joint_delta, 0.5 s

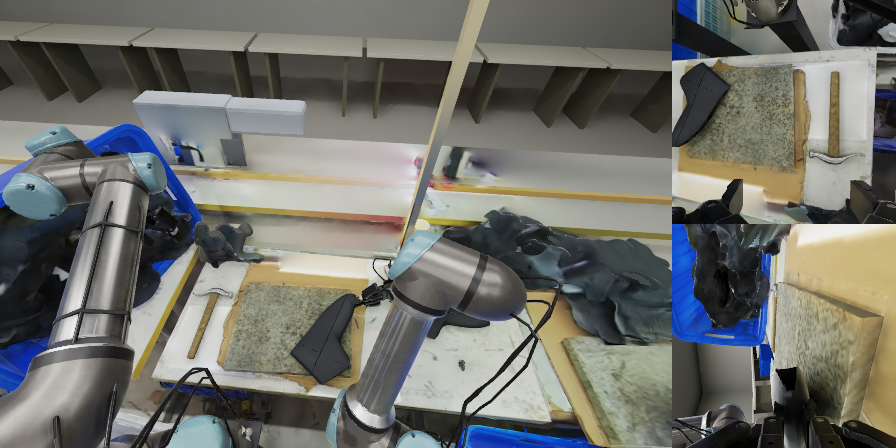R joints 63 -54 105 -65 -48 100, 433 -100 74, -34 92 -18, 6 -17 -98, 17. L joints 108 -93 86 -77 -108 19, 399 417 390, 0 -33 -95, 0 95 -33, 87. Camera -47 -42 986, 68 3 -73, 6 -100 2

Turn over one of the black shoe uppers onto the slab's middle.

R423421640392555545483 L500500500500500500501
